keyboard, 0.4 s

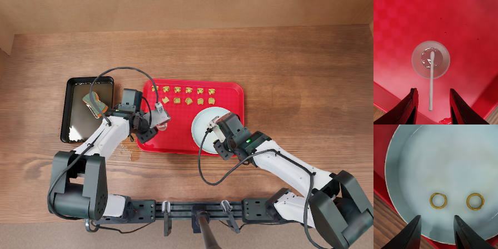R 111 863 213, -22 93 28, 77 -1 64, 35. L -138 875 268, 27 95 18, 53 1 -85, 35. Camera 928, -1 95 31, 100 1 0

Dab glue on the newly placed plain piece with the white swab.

L> f1 x4
